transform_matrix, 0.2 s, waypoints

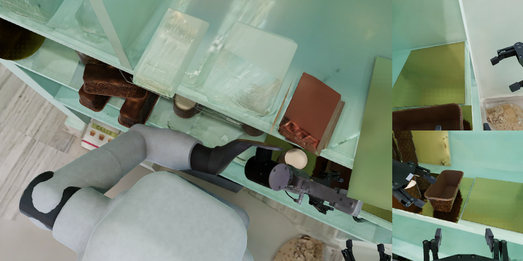R 217 -413 84, 91 33 -25, 34 -94 0, 70. L 303 -291 92, 23 -77 -60, -97 -13 -21, 70. Camera 91 -7 929, 23 12 -97, 46 -89 0
right matrix: 0.241 0.336 0.910 0.217 0.082 -0.942 0.326 -0.413 0.967 -0.004 -0.255 0.084; gripper: 0.070
left matrix: -0.089 -0.968 0.234 0.303 -0.626 -0.129 -0.769 -0.291 0.774 -0.215 -0.595 0.092; gripper: 0.070

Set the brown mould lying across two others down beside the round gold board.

right matrix: 0.241 0.337 0.910 0.217 0.082 -0.942 0.327 -0.413 0.967 -0.004 -0.255 0.084; gripper: 0.071
left matrix: -0.091 -0.967 0.238 0.301 -0.624 -0.131 -0.770 -0.290 0.776 -0.219 -0.591 0.096; gripper: 0.071
